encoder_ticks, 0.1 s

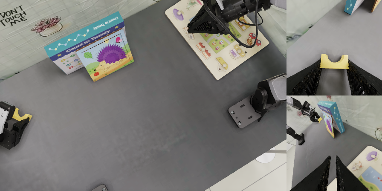R joints -10 83 49 -47 -56 -47, 274 -214 138, 24 80 -55, 73 -52 -44, 16. L joints 26 107 53 -28 42 78, 330 343 22, 37 -57 -73, -83 -56 2, 58. Camera 66 62 801, 17 -10 -98, -50 -86 0
1932,2992,2608,1516,1409,1509,16,2342,3263,2646,1724,2526,2937,58

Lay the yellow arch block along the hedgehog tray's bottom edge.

1932,2992,2608,1516,1409,1509,16,2279,3121,2544,1818,2480,2735,40
